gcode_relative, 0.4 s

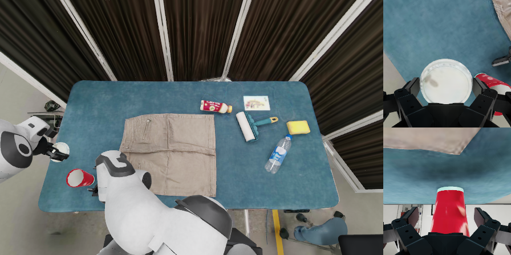R 286 439 49, 0 88 -48, -100 -1 0, 85. L 380 552 163, 3 1 -100, -46 -89 -3, 79. Camera 264 -6 884, 35 1 -94, 8 -100 2

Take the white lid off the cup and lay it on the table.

T1 G91 G1 X17.1 Y-50.5 Z20.8 A-6.6 B-0.3 C13.7 S84.8
T2 G91 G1 X26.5 Y16.8 Z-41.7 A0.1 B0.0 C-0.2 S69.0
